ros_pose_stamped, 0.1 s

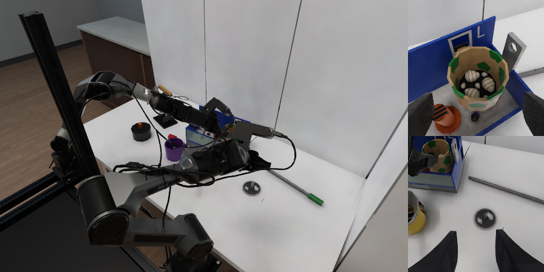R 241 -290 251, 72 20 -67, 26 -96 -1, 37. L 434 -88 148, 72 -30 -63, -39 -92 -1, 88. Camera -252 -534 764, 61 48 -63, 62 -78 0
right_pose: {position: {x: 0.2408, y: -0.2902, z: 0.2506}, orientation: {x: -0.905, y: -0.120, z: -0.404, w: 0.057}}
right_gripper: {position: 0.0375}
left_pose: {position: {x: 0.4337, y: -0.0885, z: 0.1477}, orientation: {x: 0.884, y: -0.180, z: 0.423, w: 0.083}}
left_gripper: {position: 0.0879}

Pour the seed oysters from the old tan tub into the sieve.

right_gripper: {position: 0.0379}
left_pose: {position: {x: 0.4591, y: -0.0974, z: 0.1279}, orientation: {x: 0.884, y: -0.180, z: 0.423, w: 0.081}}
left_gripper: {position: 0.0887}
